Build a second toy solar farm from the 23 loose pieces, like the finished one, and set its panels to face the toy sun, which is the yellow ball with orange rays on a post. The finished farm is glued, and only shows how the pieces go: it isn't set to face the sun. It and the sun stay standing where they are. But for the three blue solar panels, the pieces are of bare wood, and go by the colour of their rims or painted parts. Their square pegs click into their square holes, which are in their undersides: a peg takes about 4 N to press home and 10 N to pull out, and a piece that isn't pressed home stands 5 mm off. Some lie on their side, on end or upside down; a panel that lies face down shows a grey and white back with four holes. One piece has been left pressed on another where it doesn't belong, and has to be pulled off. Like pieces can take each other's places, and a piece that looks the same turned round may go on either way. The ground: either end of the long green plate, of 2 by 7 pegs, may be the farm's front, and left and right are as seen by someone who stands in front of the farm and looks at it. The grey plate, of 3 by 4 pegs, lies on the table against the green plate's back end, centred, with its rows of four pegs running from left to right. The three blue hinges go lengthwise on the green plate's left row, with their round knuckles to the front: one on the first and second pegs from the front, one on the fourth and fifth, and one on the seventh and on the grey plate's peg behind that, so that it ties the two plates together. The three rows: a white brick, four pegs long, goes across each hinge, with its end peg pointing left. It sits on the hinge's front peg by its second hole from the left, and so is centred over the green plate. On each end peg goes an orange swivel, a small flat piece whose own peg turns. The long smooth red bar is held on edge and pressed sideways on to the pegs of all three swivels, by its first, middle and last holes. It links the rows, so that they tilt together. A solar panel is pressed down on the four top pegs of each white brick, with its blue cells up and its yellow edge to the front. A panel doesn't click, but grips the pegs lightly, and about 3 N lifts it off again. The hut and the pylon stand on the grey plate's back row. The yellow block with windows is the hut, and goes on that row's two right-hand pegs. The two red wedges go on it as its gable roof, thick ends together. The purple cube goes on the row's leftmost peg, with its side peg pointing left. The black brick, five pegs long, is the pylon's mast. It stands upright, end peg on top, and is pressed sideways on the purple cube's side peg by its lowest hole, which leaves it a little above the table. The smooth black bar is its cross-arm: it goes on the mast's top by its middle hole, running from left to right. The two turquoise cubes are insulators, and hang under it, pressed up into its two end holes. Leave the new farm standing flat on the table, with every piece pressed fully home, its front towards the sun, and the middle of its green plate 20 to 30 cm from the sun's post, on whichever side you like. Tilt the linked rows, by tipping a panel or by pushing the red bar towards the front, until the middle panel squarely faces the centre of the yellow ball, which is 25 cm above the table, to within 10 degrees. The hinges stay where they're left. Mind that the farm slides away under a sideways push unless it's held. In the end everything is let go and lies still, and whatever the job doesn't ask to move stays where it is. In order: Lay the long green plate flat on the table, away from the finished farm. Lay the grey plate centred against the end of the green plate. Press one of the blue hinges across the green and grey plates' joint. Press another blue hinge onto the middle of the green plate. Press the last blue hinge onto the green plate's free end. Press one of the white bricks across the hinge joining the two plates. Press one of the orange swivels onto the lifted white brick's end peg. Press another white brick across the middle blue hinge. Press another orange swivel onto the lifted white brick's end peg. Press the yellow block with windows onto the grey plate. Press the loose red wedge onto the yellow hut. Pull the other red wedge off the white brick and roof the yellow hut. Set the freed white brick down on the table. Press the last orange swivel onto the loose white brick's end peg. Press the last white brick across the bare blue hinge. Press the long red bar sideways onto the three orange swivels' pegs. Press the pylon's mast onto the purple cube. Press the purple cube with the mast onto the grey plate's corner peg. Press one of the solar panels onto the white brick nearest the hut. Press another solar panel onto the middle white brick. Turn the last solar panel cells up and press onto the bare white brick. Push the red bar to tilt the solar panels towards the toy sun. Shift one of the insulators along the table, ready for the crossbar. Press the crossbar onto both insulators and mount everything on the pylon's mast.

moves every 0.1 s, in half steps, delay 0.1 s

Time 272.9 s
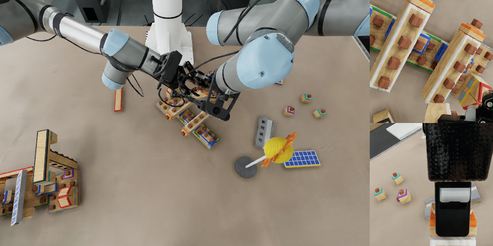C564 R519632348583554488463539416032 L522621341485587547408470526031

R501496497 L500492496
L500492496
L498494496
L498496496
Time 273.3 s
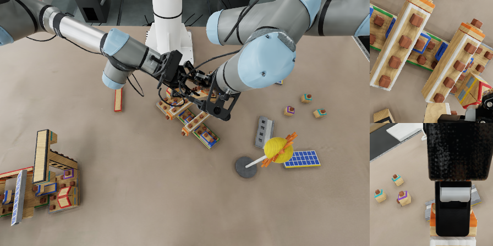C564 R519632348584553488463539416032 L522620341485587547408470526031

L499496498
L499496498
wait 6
L500500500
L500498500
L501496497
L501496497
L501496497
hold
hold
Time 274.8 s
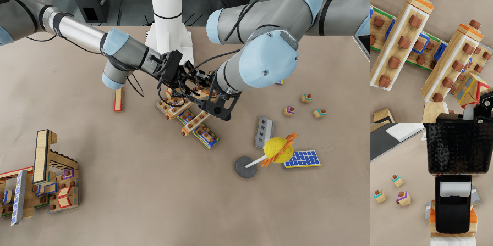C564 R519632347584553488463539416032 L522619341485587547408470526031

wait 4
L502500499
L501498497
L501496497
L501494497
L501494497
L501494497
L501492497
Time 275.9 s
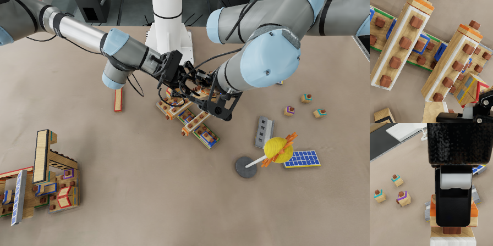C564 R519632348584554488463539416032 L522618340485587547408470526031

L501492497
L501492497
L501494497
L499494498
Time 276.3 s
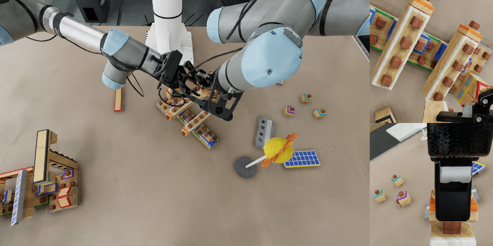C564 R519632348584554488463539416032 L522617340485587547408470526031

L499496498
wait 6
L506488508
L514474515
L520460524
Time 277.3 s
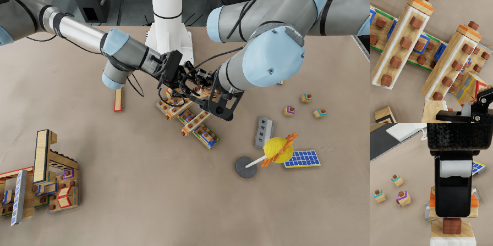C564 R519632348584554488463539416032 L522616339485587547408470526031

L525452530
L525460530
L520470528
L515482522
